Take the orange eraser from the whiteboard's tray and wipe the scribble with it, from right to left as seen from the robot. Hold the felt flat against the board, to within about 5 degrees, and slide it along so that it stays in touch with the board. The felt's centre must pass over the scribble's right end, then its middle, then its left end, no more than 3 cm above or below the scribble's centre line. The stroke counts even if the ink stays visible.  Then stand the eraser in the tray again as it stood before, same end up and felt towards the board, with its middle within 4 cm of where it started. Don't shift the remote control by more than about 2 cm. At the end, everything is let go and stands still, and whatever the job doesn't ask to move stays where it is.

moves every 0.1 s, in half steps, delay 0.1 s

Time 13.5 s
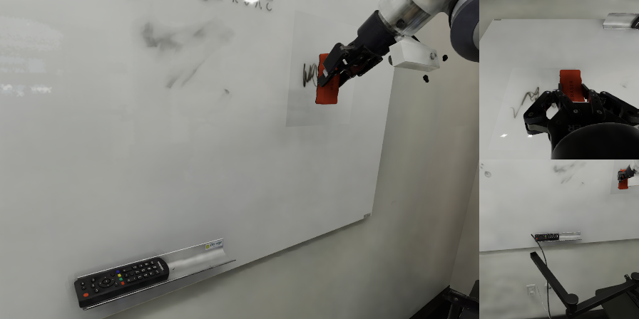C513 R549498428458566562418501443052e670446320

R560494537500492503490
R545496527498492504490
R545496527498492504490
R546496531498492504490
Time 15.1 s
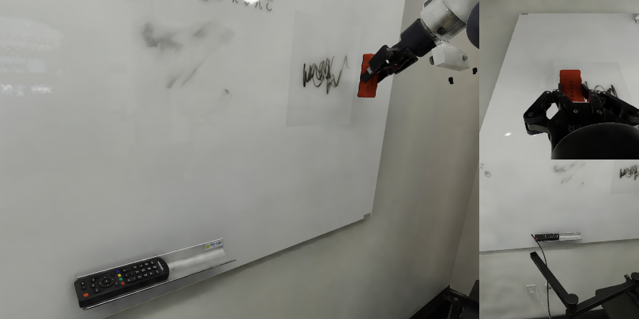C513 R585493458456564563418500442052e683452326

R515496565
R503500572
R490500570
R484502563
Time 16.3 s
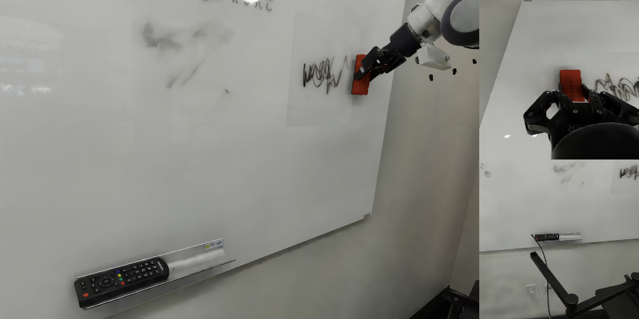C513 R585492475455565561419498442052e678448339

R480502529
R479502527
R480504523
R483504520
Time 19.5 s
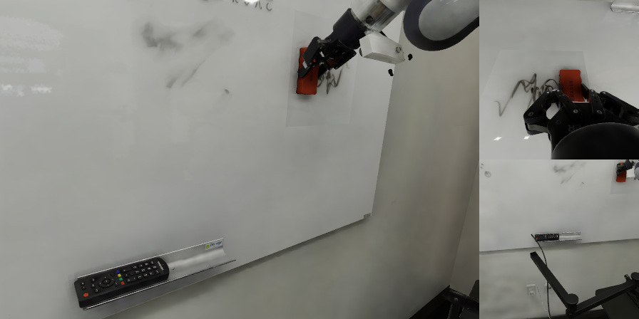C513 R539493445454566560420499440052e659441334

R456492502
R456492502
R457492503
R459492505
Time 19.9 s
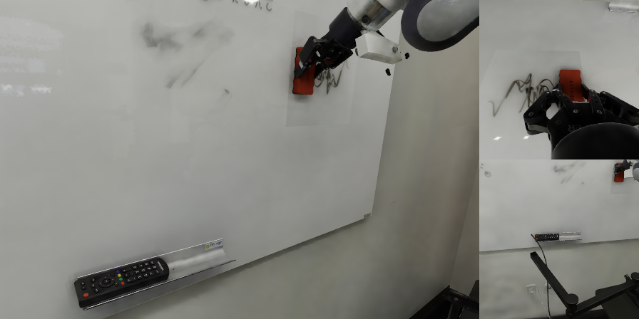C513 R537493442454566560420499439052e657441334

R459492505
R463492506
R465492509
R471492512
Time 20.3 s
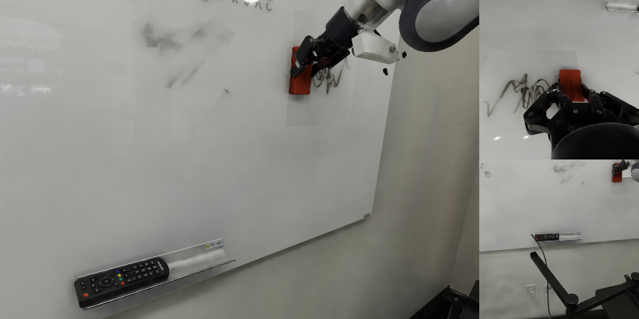C513 R535493441454566560420499439052e656440334

R474490515
R476490516
R476490516
R476490516
R476490516
R476490516
R482496486
R487500458
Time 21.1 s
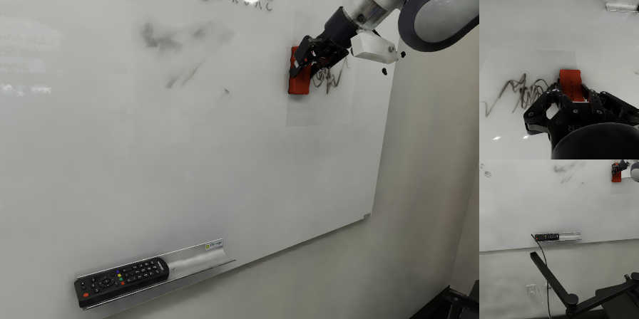C513 R534493441454565560420499439052e656440334

R488502457
R489516440
R495532432499506499490
R496542420497506497490
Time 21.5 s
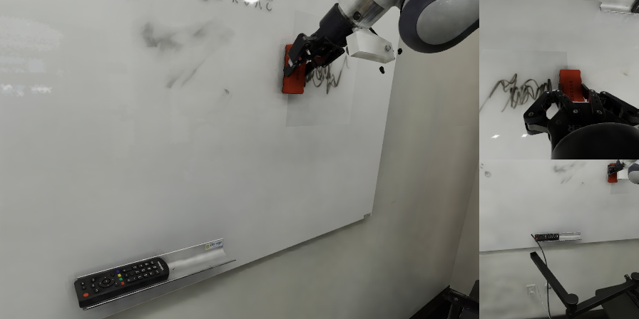C513 R529494433453565560421499439052e655440332

R505534439497506497490
R502538445496506496490
R496544447495508494490
R486554443493508493490
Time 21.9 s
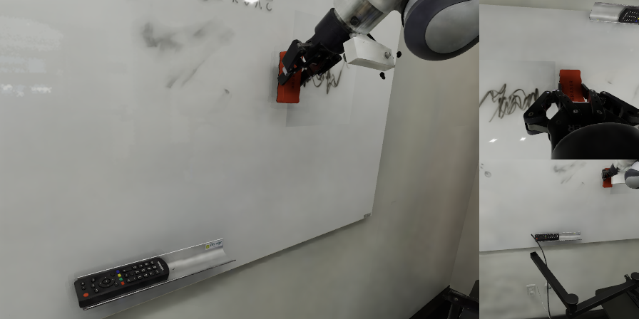C513 R525500423453567558421498438052e654440330

R490544455496506493490
R482550462496506493490
R475558466493508493490
R467568463492508491490
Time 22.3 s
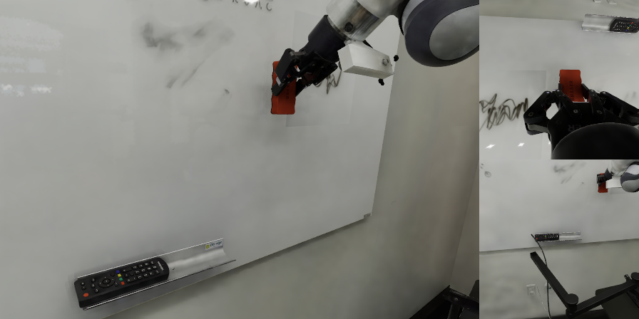C513 R521505416455570556421498438052e652440330

R475556474495506494490
R469556477495506494490
R464558481495506494490
R455564476493506493490
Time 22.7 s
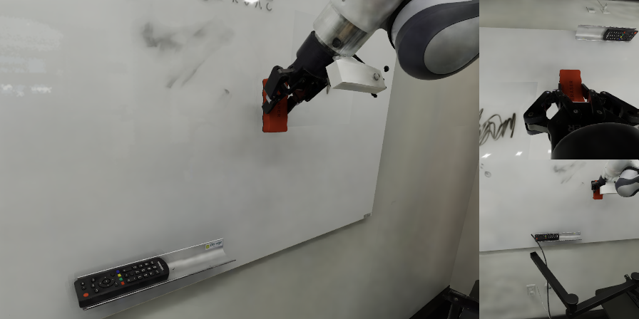C513 R516514410457574552421497439052e647439331

R463550485496506493490
R460556488496506493490
R459560491496506493490
R455570486495508491490
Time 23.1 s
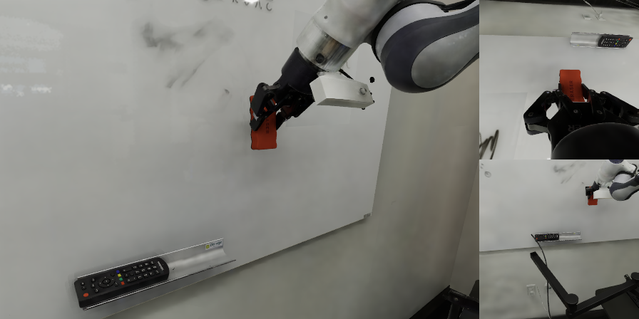C513 R510524405459577549421497439052e639439335

R466556492496506493490
R463560495496506493490
R462566496496506493490
R459576493495506494490
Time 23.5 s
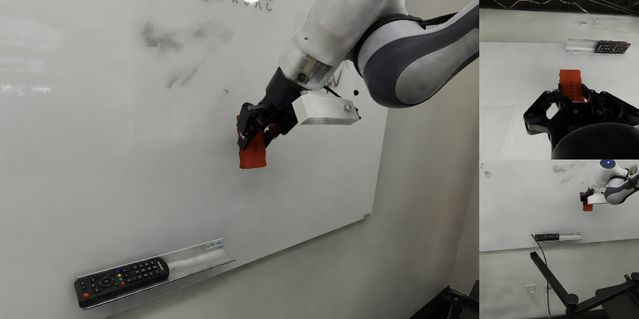C513 R504533401462580546420497440052e631439339

R468560497498506494490
R466566501496506496490
R464570502496506496490
R460580501495504494490
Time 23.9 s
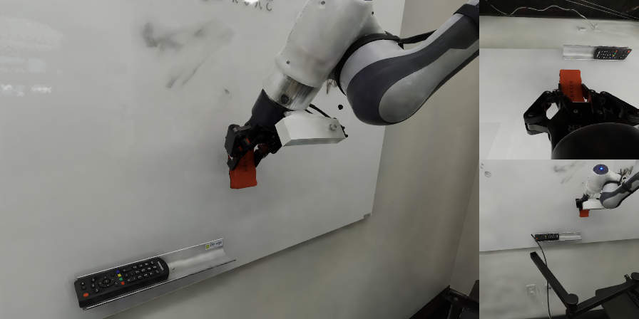C513 R500544399465583543420497441052e623441343

R467564500496504496490
R467570502495504497490
R467574502495504497490
R464586502495504497490
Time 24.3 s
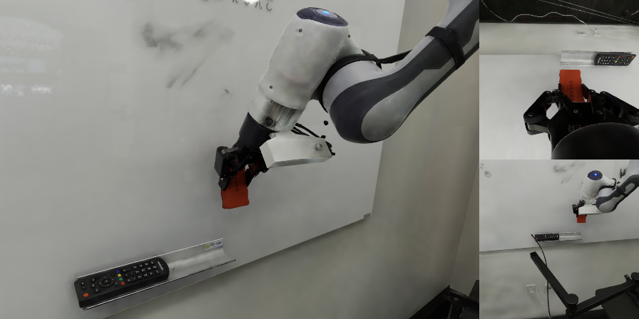C513 R496554399469586541419498442052e615444348

R469568501
R470574503494502500490
R470578503494502500490
R473584506494502500490
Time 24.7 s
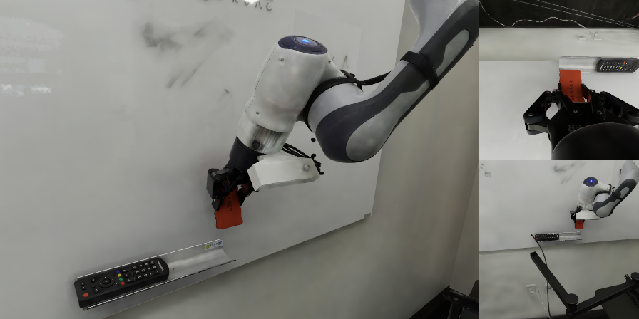C513 R493566398471588537418498442052e607448352

R477570507
R480564510
R481556509
R483550507
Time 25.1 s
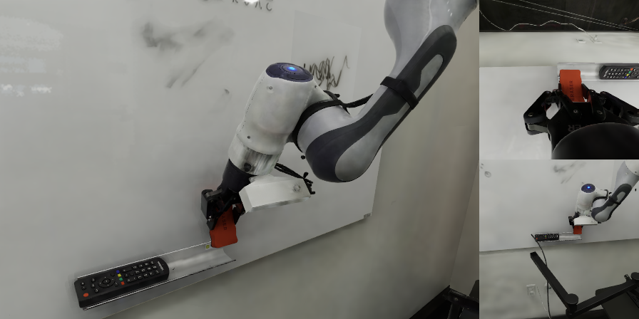C513 R491576399472589535418497442052e600452356

R486544505
R487536503
R488530505
R490524504
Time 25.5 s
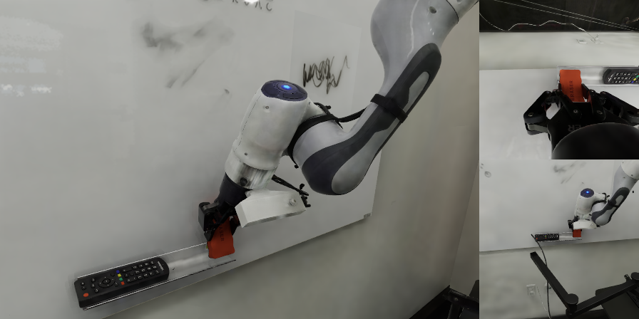C513 R490582400472589535418497443052e597455358

R493522504
R493522504
R494522502
R494518502
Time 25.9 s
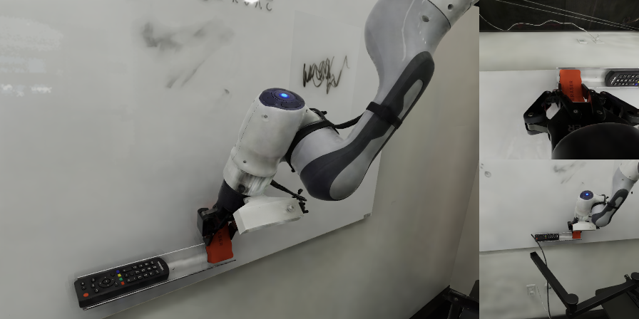C513 R489585400472589535418497443052e595456359

R494514502
R494508502
R496508501
R496508501
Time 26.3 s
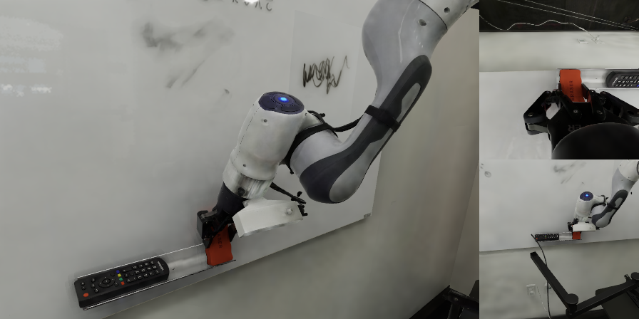C513 R489585400472589536418497443052e594457359

R496508501
R496506501
R497506500
R497506500
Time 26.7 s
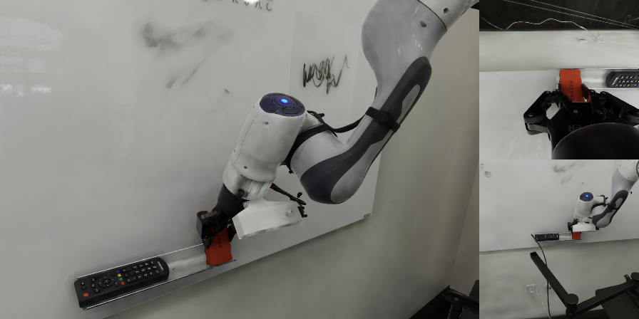C513 R489585400471588537418497443052e594457359

R497506500
R497506500
R497506500499500499524
R497506500499500499524
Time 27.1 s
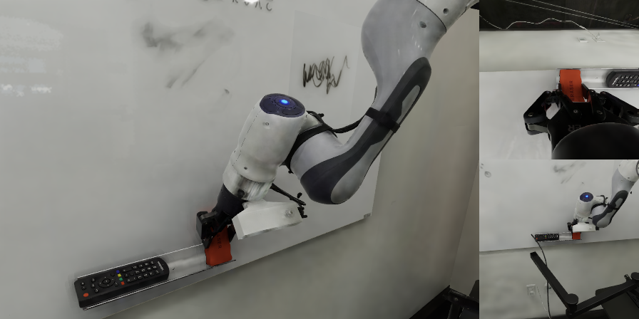C513 R489586400471588537418497443052e593457359

R497506500499500499524
R500504500499500499517
R501498499500500500508
R503494497
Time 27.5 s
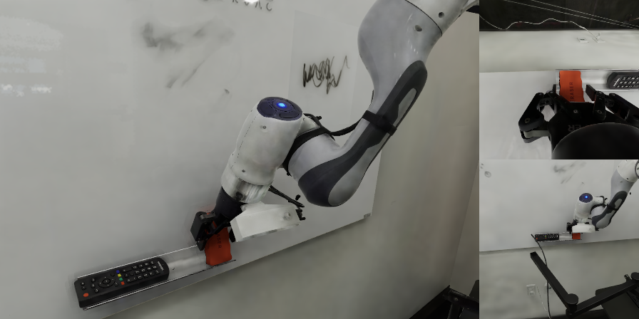C513 R488587401472589536418497443076e593458359

R503492497
R503492497
R503492497
R504492499
R506494498
R506494498
R518454481500500500513
R532416464499500499513
R547384450500500497510
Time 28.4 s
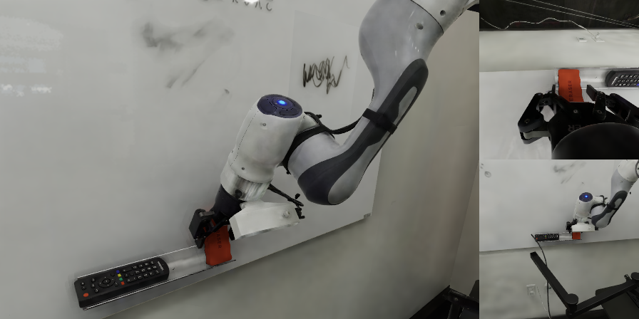C513 R487583398470588536418495443087e596455357

R564366448
R563400465505498493500
R556444485503498492500
R545484500503500492500
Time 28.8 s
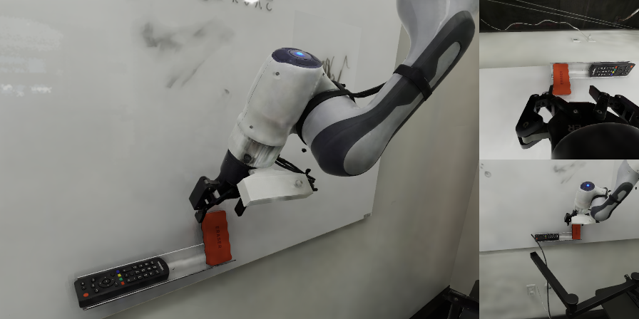C513 R491565391468588536418494443088e605448352

R534506508500500492500
R524512508500500492500
R516508509502500493500
R511504506
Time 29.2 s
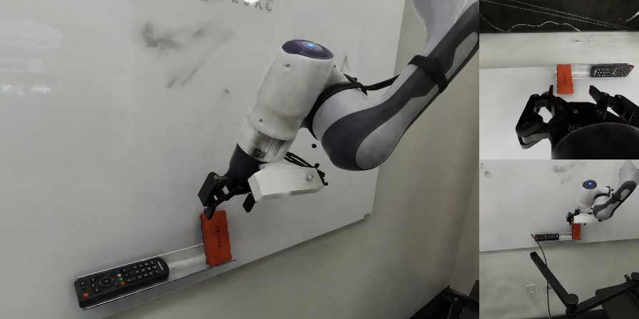C513 R494566392470588536418496443088e608446350

R505500503
hold
hold
hold
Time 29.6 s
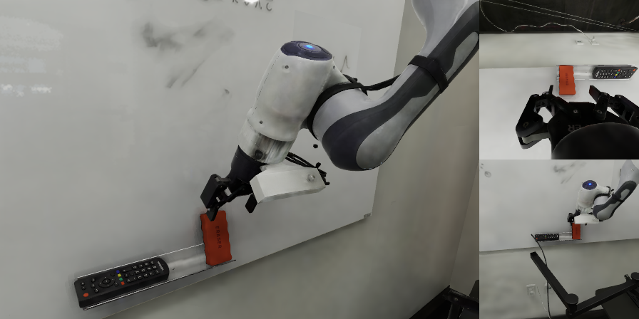C513 R495567392472589537418497443088e608446350

hold
hold
hold
hold
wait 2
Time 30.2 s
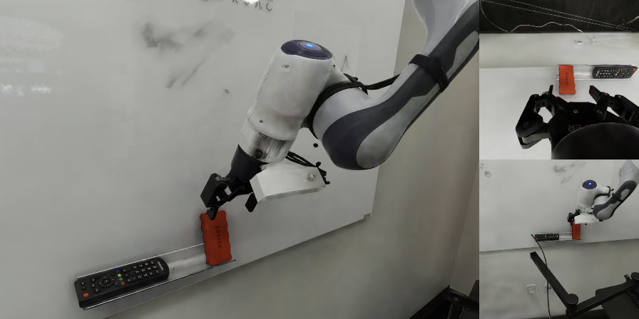C513 R495566392472589537418497443088e609446350

hold
hold
hold
hold
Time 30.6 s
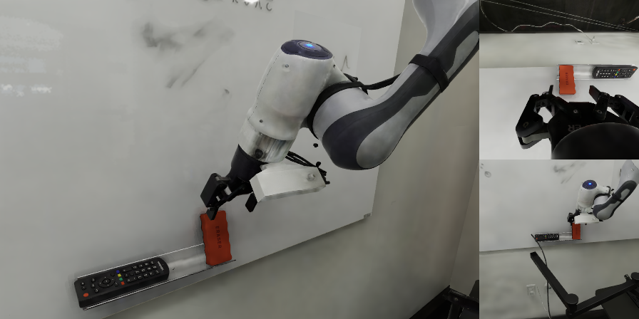C513 R495566392472589537418497443088e609446350

hold
hold
hold
hold
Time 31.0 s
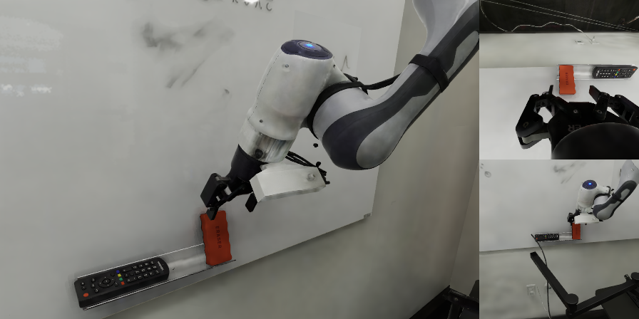C513 R495566392472589537418497443088e609446350

done
